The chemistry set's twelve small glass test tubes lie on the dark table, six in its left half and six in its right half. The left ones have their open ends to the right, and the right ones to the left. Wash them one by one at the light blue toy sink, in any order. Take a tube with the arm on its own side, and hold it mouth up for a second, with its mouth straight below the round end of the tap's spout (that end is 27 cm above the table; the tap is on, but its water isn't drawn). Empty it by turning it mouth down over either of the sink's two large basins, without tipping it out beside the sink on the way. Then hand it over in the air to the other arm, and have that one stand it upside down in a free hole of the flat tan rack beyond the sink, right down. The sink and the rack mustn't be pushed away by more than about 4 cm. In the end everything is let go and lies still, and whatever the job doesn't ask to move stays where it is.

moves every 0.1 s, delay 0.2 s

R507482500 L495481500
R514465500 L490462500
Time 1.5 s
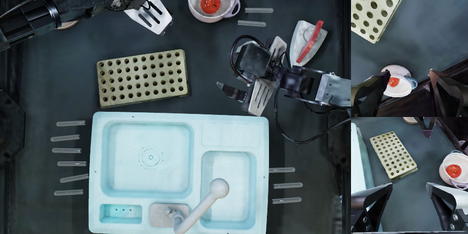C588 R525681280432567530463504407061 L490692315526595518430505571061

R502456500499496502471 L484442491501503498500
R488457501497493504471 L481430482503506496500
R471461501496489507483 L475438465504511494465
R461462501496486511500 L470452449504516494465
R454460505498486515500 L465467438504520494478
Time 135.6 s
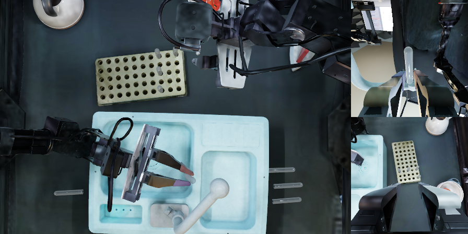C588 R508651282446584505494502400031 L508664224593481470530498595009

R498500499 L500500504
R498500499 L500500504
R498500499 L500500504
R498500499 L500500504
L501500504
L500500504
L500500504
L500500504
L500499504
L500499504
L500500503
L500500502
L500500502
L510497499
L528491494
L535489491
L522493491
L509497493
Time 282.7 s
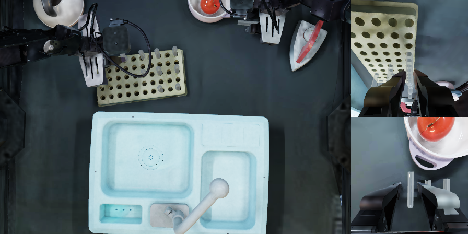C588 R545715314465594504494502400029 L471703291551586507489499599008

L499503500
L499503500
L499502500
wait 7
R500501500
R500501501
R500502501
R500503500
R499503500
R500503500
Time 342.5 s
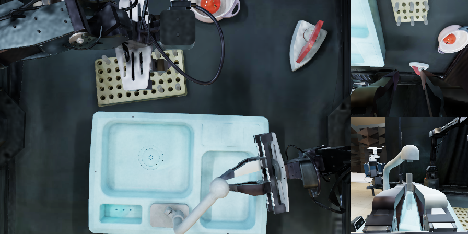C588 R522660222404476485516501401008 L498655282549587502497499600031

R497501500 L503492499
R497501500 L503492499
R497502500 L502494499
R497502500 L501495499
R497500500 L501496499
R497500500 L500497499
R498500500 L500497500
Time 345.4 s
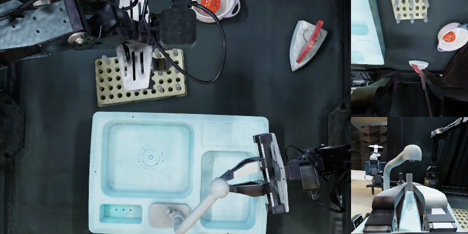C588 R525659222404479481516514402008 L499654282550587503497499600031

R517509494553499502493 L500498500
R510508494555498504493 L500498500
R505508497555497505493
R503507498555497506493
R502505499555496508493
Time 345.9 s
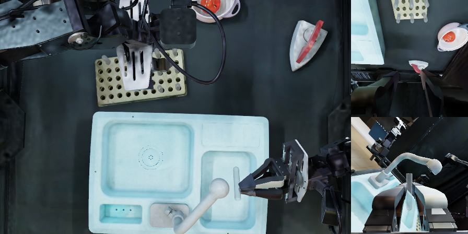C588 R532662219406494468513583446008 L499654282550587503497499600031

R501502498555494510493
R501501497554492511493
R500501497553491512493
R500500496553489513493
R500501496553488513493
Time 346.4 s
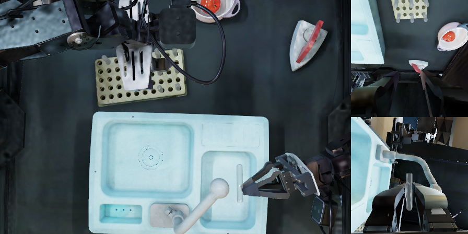C588 R533665219409509460496595531008 L499653282550586503497499600031

R499500499553487514493
R498500502553487515493
R497501506550489514493
R497499508546490513493
R497498507536492510493
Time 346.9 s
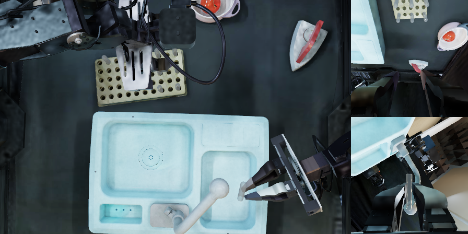C588 R533665220413524457467538587008 L499653282550586503497498600031

R497498508528495508493
R498498505516497505493
R498498503507499503493
R497498502503500501493
R498498501
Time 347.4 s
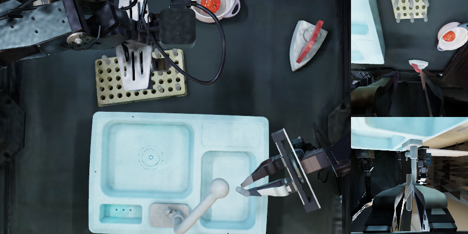C588 R532665222414530460458501591008 L499653282550586503497498600031

R498498501
R498498501
R493498519501505500493
R488497538501510500493
R486498560501515499493
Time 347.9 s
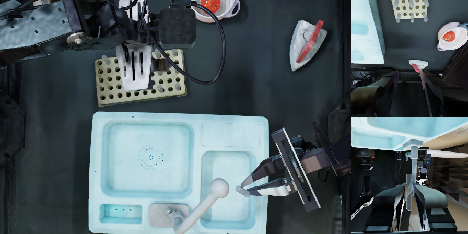C588 R532665224413531461458499591008 L499653282550586503497498600031

R487499569501517498493
R484500572502517497493
R481500570502516497493
R476501568501514498493
R472500569501514499493
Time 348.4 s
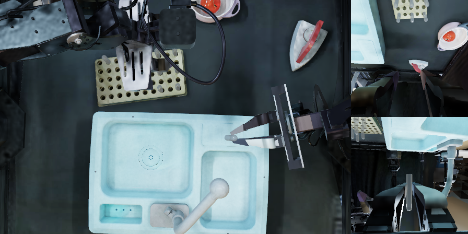C588 R526664252407534484482499598008 L499653282550586503497498600031

R472502565501513499493 L509504500
R474503560501511500493 L517509501
R479502548501509501493 L525514501
R485502538501507501493 L527517501
R491500522501504501493 L526514501
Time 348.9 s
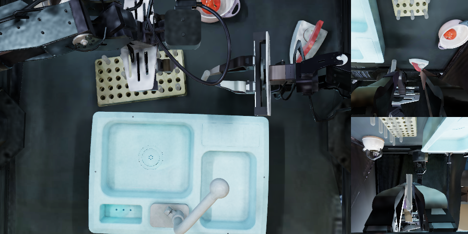C588 R515666279407536501501500600008 L503654282551586503497498600031

R495498510 L524512501
R498496504 L519509501
R498496502 L513508502
R499497502 L508505501499500501494
R499497502 L504504502499500501494
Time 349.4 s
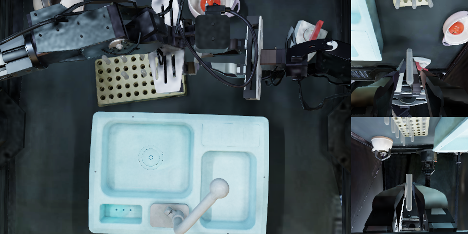C588 R514667284407535503504500600008 L512658282551586503497498600031

R499497502 L503504502
R499497502 L502504501
R499497502 L501504501
R499497502 L501504501
R499497502 L501504501500499501474
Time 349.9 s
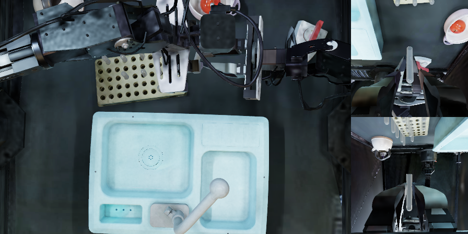C588 R514667284407535503504500600008 L513658282551586502497499600026

R499497502 L501504502500499501474
R499497502 L501504502500500501488
R499497502 L501505501500500501493
R499497501 L502505501500500500493
R499497501 L501505501500500501493
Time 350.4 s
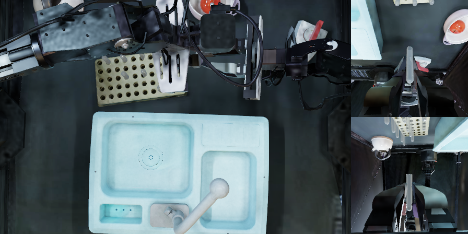C588 R514667284406535504504500600008 L513658282550586503497499600008

R499497501 L502504501
R499498501 L501505502
R499497501 L501505502
R499497502 L501505501
R499498502 L501505502
R499497502 L501505501
R499497501 L501505501
R499497501 L501505501
R499497501 L501505501
R499497501 L501505502
R499497502 L501505501
R499497502 L501504501
R498498501 L501504501
R498497500 L501504501
R499498500 L501504500
R499497501 L501504500
R498497500 L501504500
R499497500 L501504500
R498497500 L500503500
R499497500 L500503500
R498497500 L501503499
R498497500 L501504499
R498497500 L500503500
R498497500 L500503500
R498497500 L501503499
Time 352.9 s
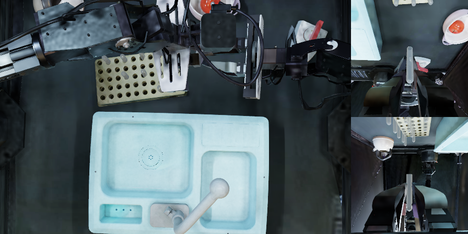C588 R514667284407536504504499600007 L513658282550586503497498600008

R498497500500500501518 L501503499
R499497500500500500518 L501503499
R499497499500500500514 L501503499
R501501498
R501502498
R501501498
R501501498
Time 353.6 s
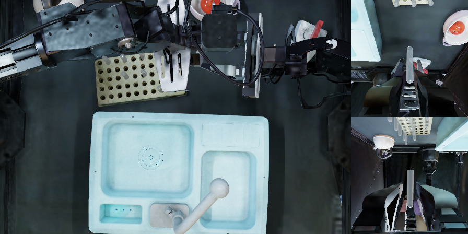C588 R513666285406535505504498600024 L513659282550587503497499600008

R512497497
R523493496
R533486507499506502500
R536483518498512503500
R536479537495524506507
R535476553493533508507
R542482560487540508500 L483511501499499505493
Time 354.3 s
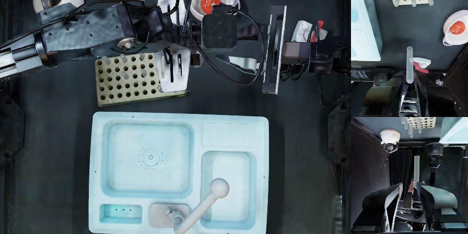C588 R524656291406529517518500598027 L513659282550587503497499600008

R550488559482543508500 L467520501499498510493
R556503545474542507500 L446529502499497517493
R557514532467539507500 L434530503499496519493
R546521513468530506500 L427531503499495521493
R530520498473517504500 L450520503499496513493
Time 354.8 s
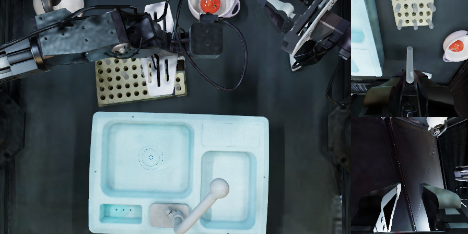C588 R544650313428530562569530566031 L499669281534594502496500600008

R525522486469514506500 L450519502499496513493
R517523467459509510500 L446524501499496514493
R509521450452506514500 L439530500499496515493
R494509439456498517500 L450534500500497510493
R486498436461493517500 L460537500500497505493
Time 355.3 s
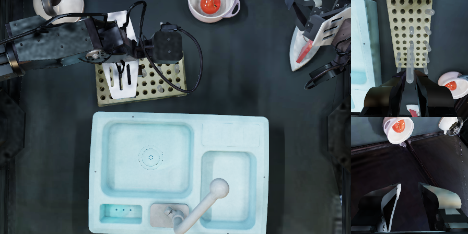C588 R555658304437555554575560526031 L476680280513599501491500600008

R485492447471491515500 L475537501501498499493
R487490459478492512500 L483536501501499496493
R492494477487496507500 L489530502501499495493
R497500490493499503500 L491524502500499497493
R499503497496500501500 L493514502
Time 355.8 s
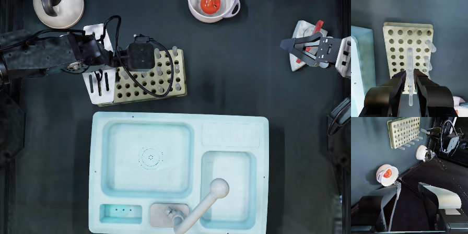C588 R550654283421556523559581506031 L467695280515599502489499599008

R500504499 L493508501
R500505500 L493505501
R500506500 L494504501
R500506500 L494504501
R500506500 L493504501
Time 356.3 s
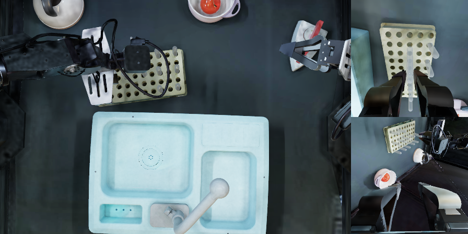C588 R550654282419555522557582506031 L466697280517599503489499599008

R500506500 L494504501
R500506500 L494504501
R500506500 L494504501
R500506500 L494504501
R501506501 L494504501
R500506500 L495503501
R500506500 L496502501
R500506500 L498501500
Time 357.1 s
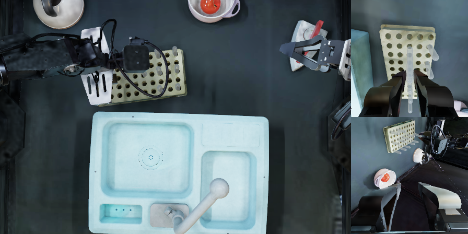C588 R550654282419555522557582506031 L465698280516599502489500599008

R500506500
R500506500
R500506500
R500506500
R501506500
R500505500
R501506500
R500506500
R501506500
R500505500
R500505500
R500506500 L500503500500500499493
R500505500 L500507500
R501505500 L500508501501500498493
R501505500 L500508501
R501505500 L499508500500500498493
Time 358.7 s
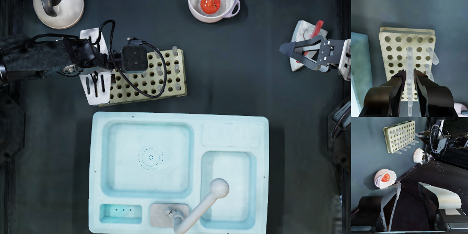C588 R550654282420555522557582505031 L465700280517599503489499599008

R500505500 L500506500500500497493
R500506500 L500505500500499495493
R500504500 L500502501501499493493
R500504499 L496503500501500489493
R500503500 L495501500502500486493
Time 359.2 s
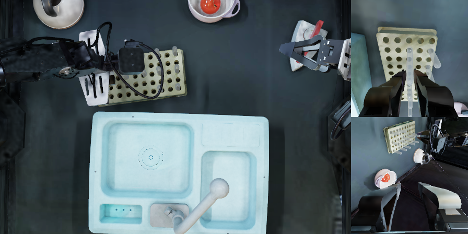C588 R550654282420556521558582505031 L464702280522597503489499599008

R501504500 L495500500502498483493
R501504500 L495500500502498483493
R501504500 L496501500501498485493
R500504500 L497502500501498487493
R500504500 L498503500500498492493
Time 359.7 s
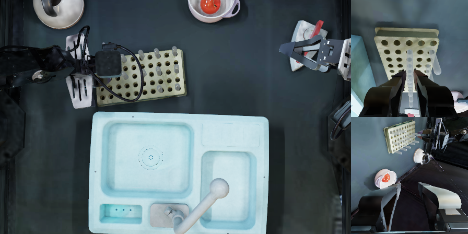C588 R550654282420556521558582505031 L462702280544590506490498600008

R500504500 L500503501499498496493
R500503500 L500502501
R500504500 L500502501
R500503500 L500502500
R501504500 L500503500
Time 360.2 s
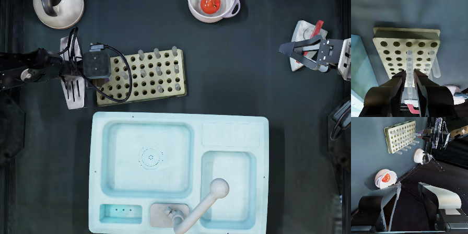C588 R550654282420556521558582505031 L461703280550586506489499599008

R501504500 L500502500
R501504500 L500502500
R500504500 L500502500
R500503500 L501502500
R500503499 L500502500
R500503500 L500503500
R501504500 L500502500
R501504500 L500503500
R500504499 L500503500
R500504499 L500503500
R500503499 L500503500
R500503500 L500503500
R500504500 L500502500
R500503499
R500503500
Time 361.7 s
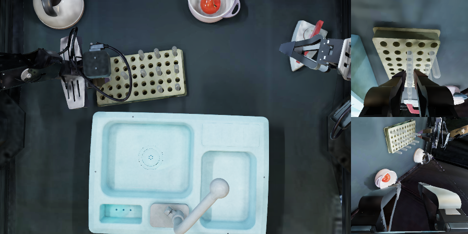C588 R550654282420556522558582504031 L462703280550586506489499599008

R500504500
R501504500
R500503499
R500503499
R500504499
R500504499
R500503500
R500503500
R501504500
R500503500
R500503499 L500501500
R500504499 L500503500
R500504500 L499504500
R500503500 L499505499
R500503500 L498503499
R501504500 L498503499
R500503499 L498501499500500500514
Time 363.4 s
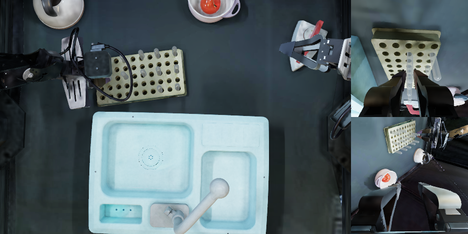C588 R550654282420556521558582504031 L462704280550586507488499599008

R500503499 L498501499500500500512
R500504499 L498501499500500500508
R500503500 L498501499
R501504500 L498502499
R501504500 L498501499
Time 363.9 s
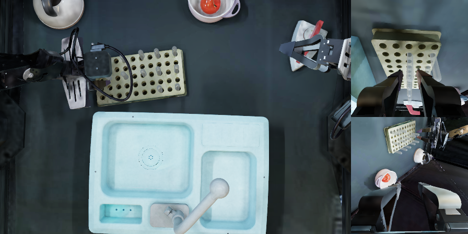C588 R550654282420556521558582504031 L462704280550586506488499599019

R500503500 L496495499
R500504499 L495488498
R500503499 L494478498
R501504500 L493471499
R500503500 L493458501
R500503499 L492448501
R500504499 L490435506502497499500
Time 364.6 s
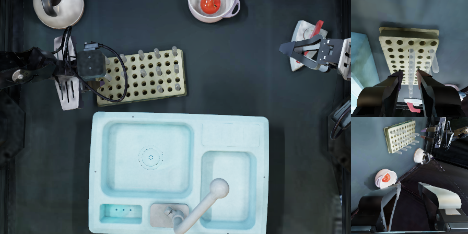C588 R550654282420556521558582504031 L459696279549587506488500599019

R500503500 L489426510501494499500
R500503500 L493438514502492499513
R501504500 L497455516502490499513
R500503500 L500475511501494499508
R500504499 L501487506501497499500
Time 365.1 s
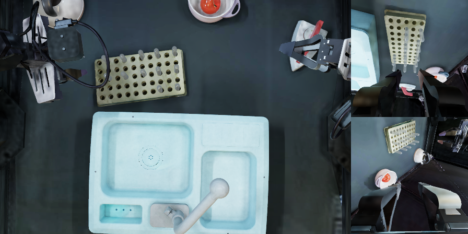C588 R550654282420556521558582504031 L455671283549587511479500598031

R500504499 L501493503
R500503500 L502494502
R500503499 L502495501
R500503500 L502495501
R500503500 L502495501
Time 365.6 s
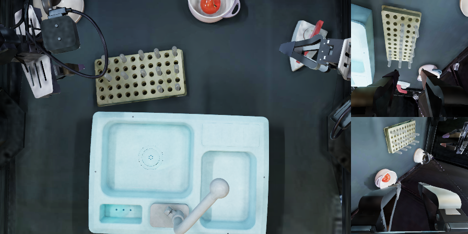C588 R550654282420556521558582504031 L455668284548587513476499597032

R500504499 L502496501
R500503500 L502496501
R500503500 L502495501
R500503499 L502496501
R500503500 L502496501
R501504500 L502496501
R500504499 L502496501
R500503499 L502496501
R500503499 L502496501
R501504500 L502495501
R500503500 L502496501
R500504499 L501497501
R500504499 L501498500
R501504500
R500504500
R500504499 L501498500
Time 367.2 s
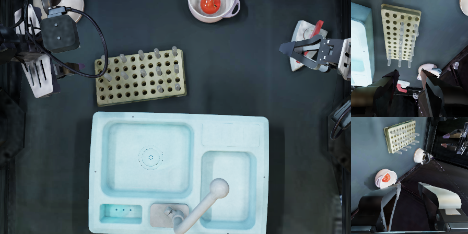C588 R550654282420556521558582504031 L455668284548587513476499597032

R500503499 L501498500
R500503499
R501504500
R500503500
R500503499
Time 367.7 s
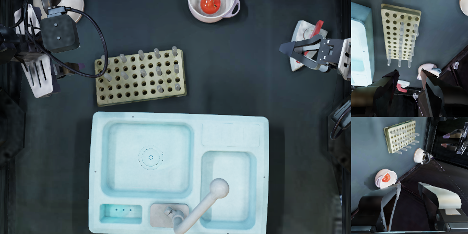C588 R550654282420556521558582504031 L455668284549586513476499597032

R500503499
R500503500
R500503499
R500503500
R500503500
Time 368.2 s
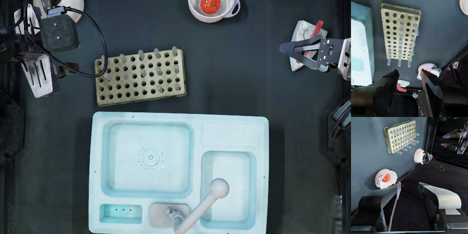C588 R550654282420556521558582504031 L455668284549586513476499597032

R500503499
R500503500
done
